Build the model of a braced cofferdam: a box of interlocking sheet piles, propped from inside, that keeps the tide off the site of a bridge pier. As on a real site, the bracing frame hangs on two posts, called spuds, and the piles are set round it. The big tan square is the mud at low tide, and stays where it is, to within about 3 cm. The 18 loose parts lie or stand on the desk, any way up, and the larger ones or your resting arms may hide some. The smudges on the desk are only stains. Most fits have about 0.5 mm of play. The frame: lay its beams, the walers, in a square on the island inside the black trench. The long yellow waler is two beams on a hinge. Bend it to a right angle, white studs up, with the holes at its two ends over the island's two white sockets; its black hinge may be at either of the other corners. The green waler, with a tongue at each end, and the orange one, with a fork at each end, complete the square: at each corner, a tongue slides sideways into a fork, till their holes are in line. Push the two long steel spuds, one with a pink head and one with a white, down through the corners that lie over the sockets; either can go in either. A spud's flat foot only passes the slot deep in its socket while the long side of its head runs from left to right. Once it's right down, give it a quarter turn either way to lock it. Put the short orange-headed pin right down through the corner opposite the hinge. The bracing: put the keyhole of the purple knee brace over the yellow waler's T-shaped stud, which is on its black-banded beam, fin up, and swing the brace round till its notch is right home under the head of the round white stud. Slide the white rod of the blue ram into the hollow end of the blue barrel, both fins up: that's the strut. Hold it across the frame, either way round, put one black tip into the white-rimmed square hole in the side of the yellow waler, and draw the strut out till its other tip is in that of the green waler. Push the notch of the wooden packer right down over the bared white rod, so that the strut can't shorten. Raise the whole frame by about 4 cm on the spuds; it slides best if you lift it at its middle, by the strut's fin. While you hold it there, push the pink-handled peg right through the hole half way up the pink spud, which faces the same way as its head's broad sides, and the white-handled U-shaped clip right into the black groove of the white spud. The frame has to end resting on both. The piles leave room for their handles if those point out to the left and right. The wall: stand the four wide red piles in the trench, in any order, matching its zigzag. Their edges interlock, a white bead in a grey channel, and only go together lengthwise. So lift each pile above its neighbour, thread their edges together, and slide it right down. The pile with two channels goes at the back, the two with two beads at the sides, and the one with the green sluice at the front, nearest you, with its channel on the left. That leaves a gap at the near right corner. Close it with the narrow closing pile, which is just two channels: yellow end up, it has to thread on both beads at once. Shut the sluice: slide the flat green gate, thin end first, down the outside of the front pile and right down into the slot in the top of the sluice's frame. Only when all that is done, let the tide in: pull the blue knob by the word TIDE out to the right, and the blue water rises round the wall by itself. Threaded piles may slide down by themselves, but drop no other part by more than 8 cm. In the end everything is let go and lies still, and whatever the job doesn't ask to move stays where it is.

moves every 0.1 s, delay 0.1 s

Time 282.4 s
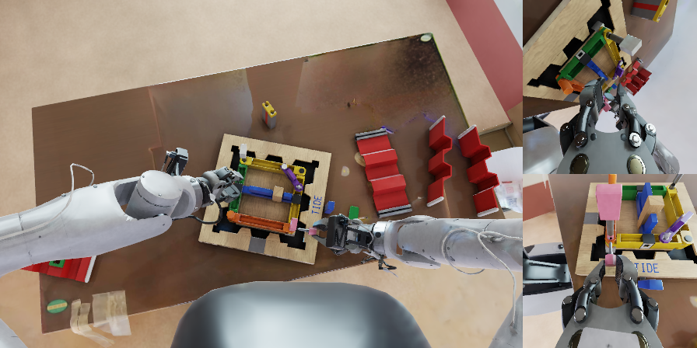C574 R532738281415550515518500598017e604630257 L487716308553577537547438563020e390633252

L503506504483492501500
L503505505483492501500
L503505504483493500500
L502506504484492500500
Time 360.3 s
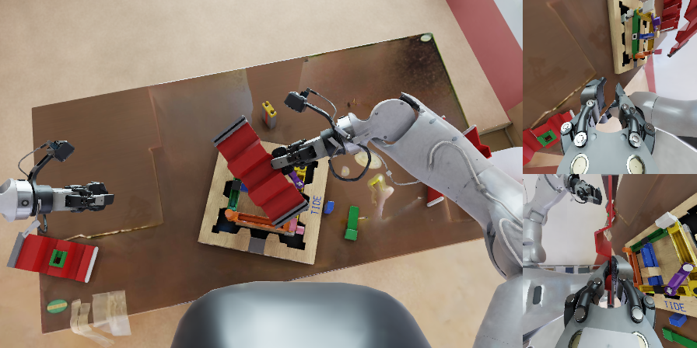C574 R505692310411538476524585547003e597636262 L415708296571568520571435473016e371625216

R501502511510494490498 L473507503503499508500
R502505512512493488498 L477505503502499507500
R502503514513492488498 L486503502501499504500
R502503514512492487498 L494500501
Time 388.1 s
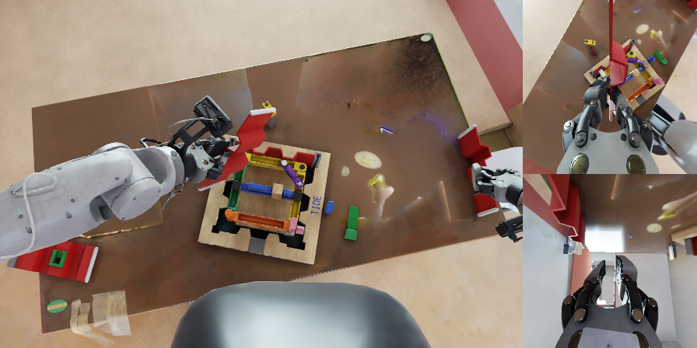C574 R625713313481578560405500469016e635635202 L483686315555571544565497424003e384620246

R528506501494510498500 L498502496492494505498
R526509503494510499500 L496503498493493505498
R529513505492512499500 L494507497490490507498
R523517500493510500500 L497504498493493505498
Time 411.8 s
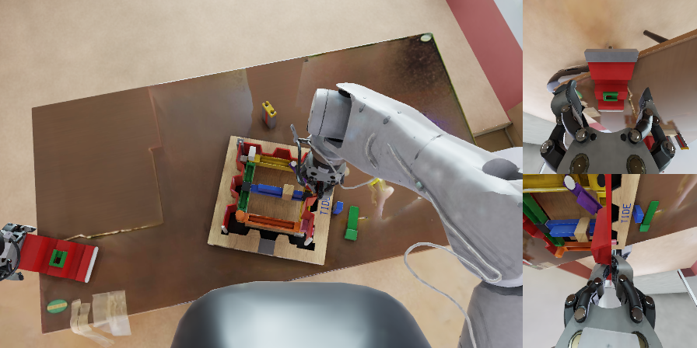C574 R531706299496596474598499481003e567598262 L357738269499600500520500598104e373615219

R509499500
R508499500499499500498
R508499499
R509499500
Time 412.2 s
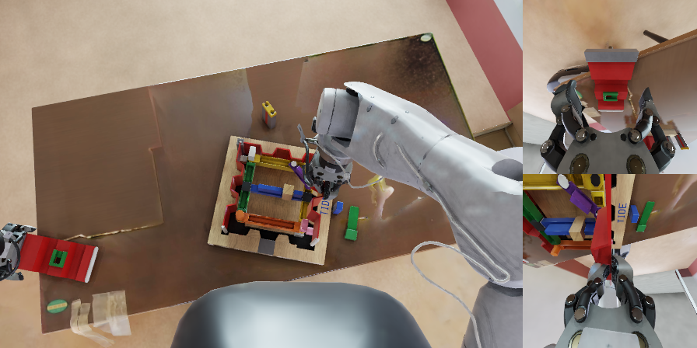C574 R534706299496596473598499482003e568597262 L357738269499600500520500598104e373615219

R506499500
R503501500
R501504501
R501505501
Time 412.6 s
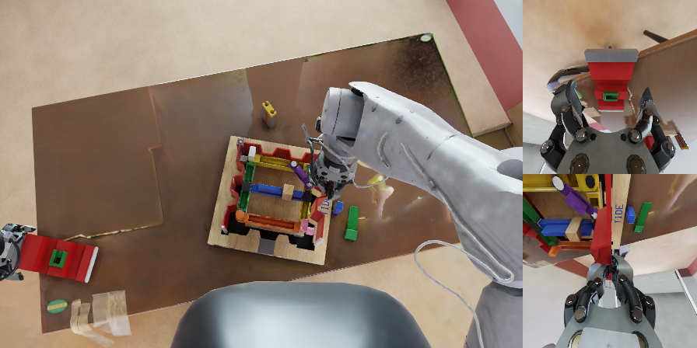C574 R536706299496596472598499482003e569597262 L357738269499600500520500598104e373615219

R501504500
hold
hold
hold
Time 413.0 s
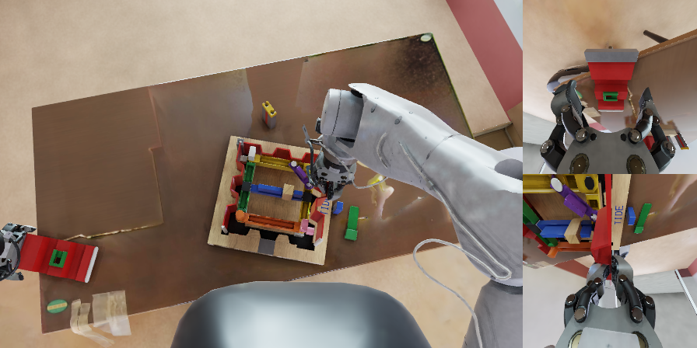C574 R536707299496596473598499482003e569598262 L357738269499600500520500598104e373615219

R501503501501500501498
R502506501
R501507499
R500506499
R500506499
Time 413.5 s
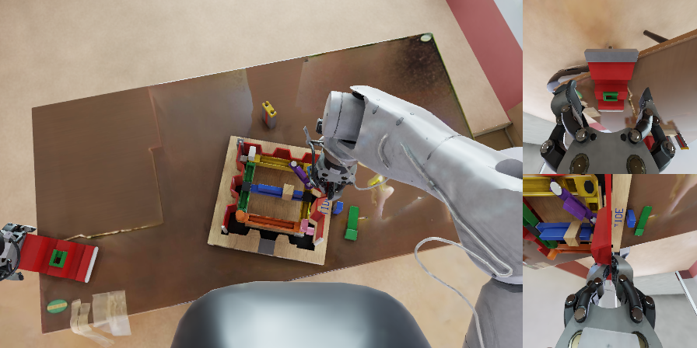C574 R537709299495596473598500482003e570599263 L357738269499600500520500598104e373615219

R500505500
R500505500
R500505500
R500504500
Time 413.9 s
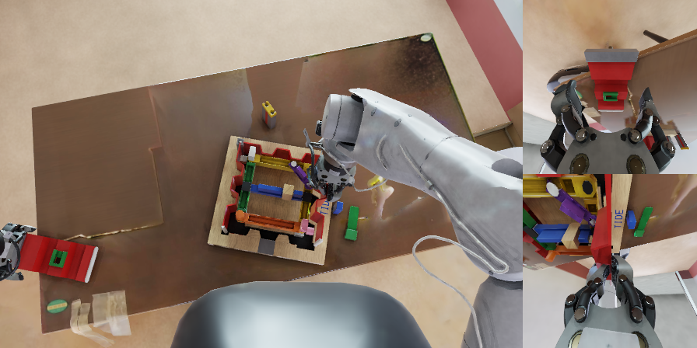C574 R537711299495596473598500482003e570600263 L357738269499600500520500598104e373615219

hold
hold
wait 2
R500505499
R500511498
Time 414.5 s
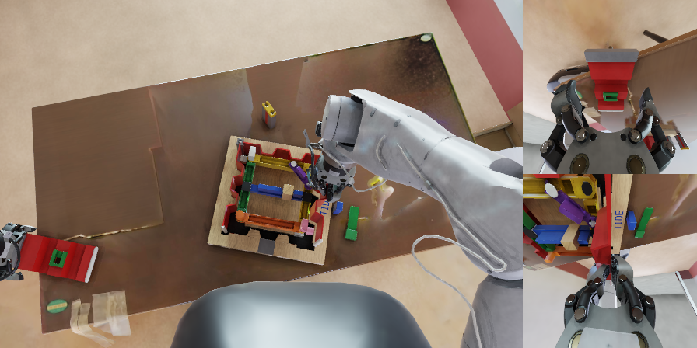C574 R537712299495596473598500482003e570601264 L357738269499600500520500598104e373615219

R499515498
R499517498
R499520499
R499522499
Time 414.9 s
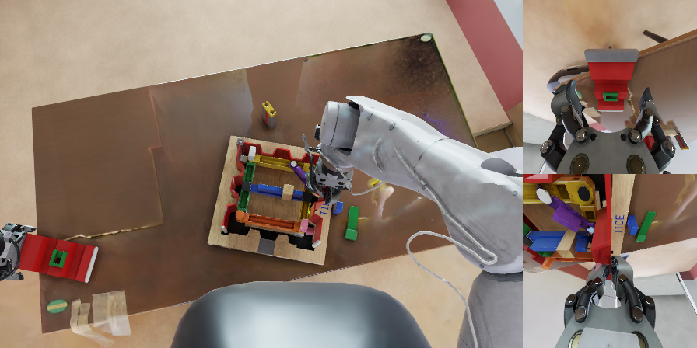C574 R537718299495596474598501482003e570604265 L357738269499600500520500598104e373615219

R499515499
R499511499
R500511500500500499498
R500511500
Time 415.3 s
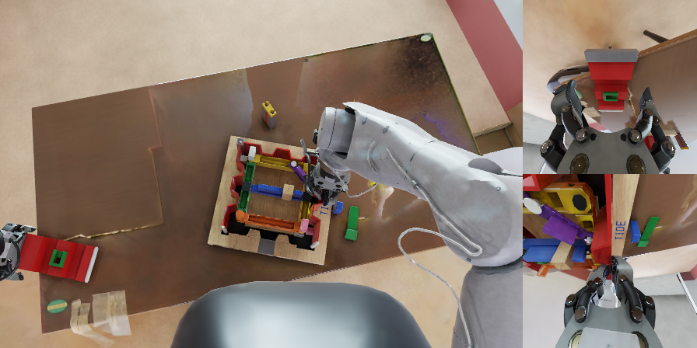C574 R537723299495596474598501482003e569608267 L357738269499600500520500598104e373615219

R499509500
R499508500
R500509500
R500507499
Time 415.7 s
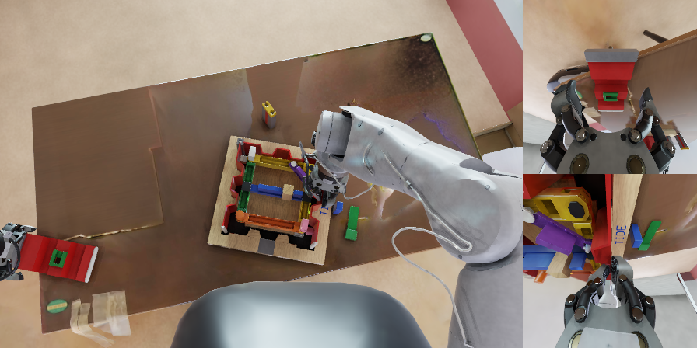C574 R536727299495596474598500482003e568611268 L357738269499600500520500598104e373615219

R500507499
R500507500
R500508500
R500506500
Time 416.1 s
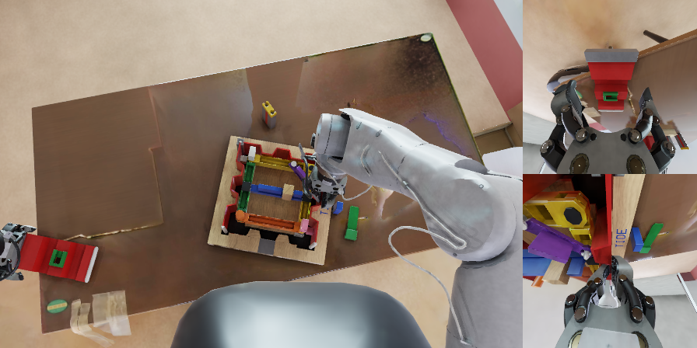C574 R536730299495596474598500482003e568613268 L357738269499600500520500598104e373615219

R500503499
hold
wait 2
R500500500500500500514
R500500500500500500509
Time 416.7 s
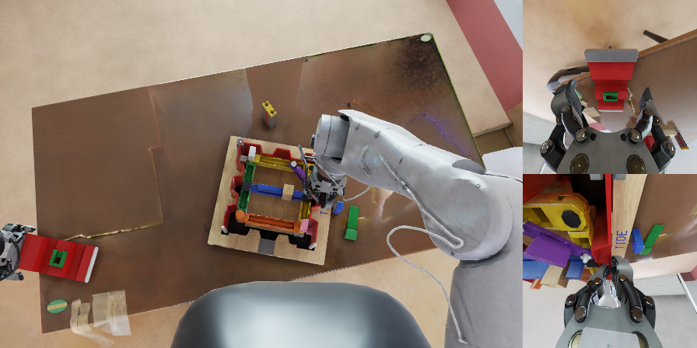C574 R536731299495596474598500482004e568614268 L357738269499600500520500598104e373615219

R500500500500500500506
hold
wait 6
R501488502
R501476505
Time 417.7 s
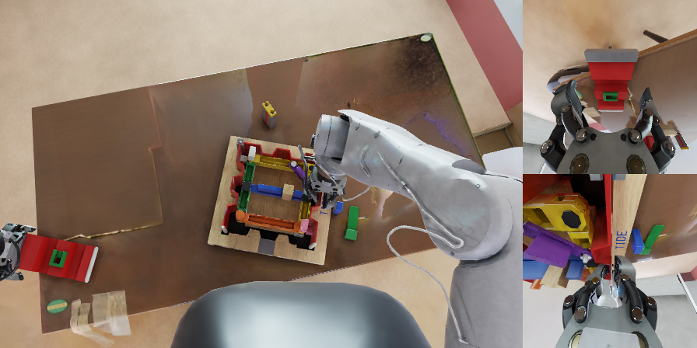C574 R536731299495596473598500482012e568613268 L357738269499600500520500598104e373615219

R499473511504495501500
R497478513508489502500
R495484510510486502500
R494488509510485502500
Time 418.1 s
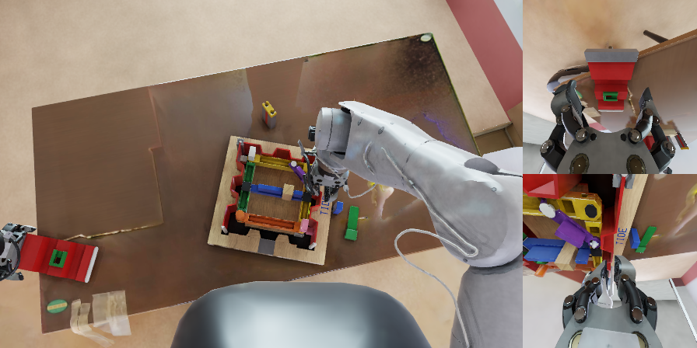C574 R536723302496598479600502492012e568607266 L357738269499600500520500598104e373615219

R493490509509485503500
R493491510510485503500
R493491510510485502500
R493491509509484502500
